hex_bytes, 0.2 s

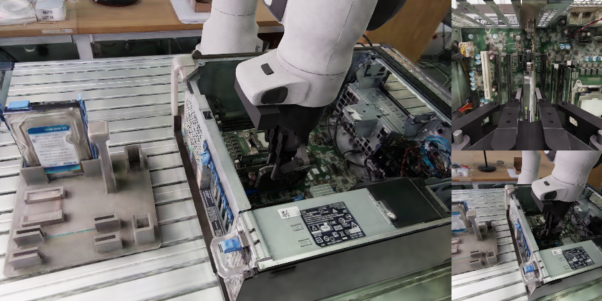R 129 387 359, 0 100 1, -29 0 96, 14. Camera 485, 8 71 70, 99 -12 0

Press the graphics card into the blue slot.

801808818800800800F50
